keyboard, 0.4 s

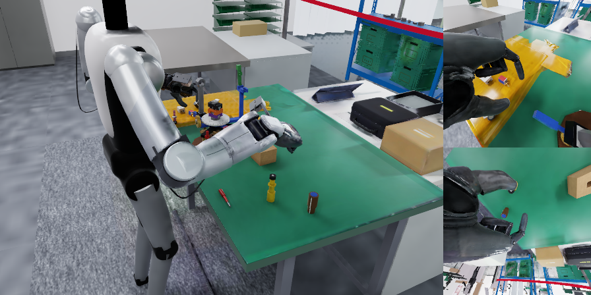R 173 565 989, -8 90 42, 93 -8 35, 50, tips 80 126 74, 41 143 147, 26 99 68, 2 107 72, -20 113 68. L -139 660 1540, 44 82 -36, -84 23 -50, 47, tips 55 -119 99, 5 -140 151, -8 -97 68, -29 -99 69, -49 -97 67. Camera 768, 0 51 86, 100 0 0

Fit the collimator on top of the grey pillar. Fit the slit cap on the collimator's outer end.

R> d20 f19 s12 k10 e3 l1 z3 L> a2 f15 w53 i9 l3 z5 index 0 -1 0
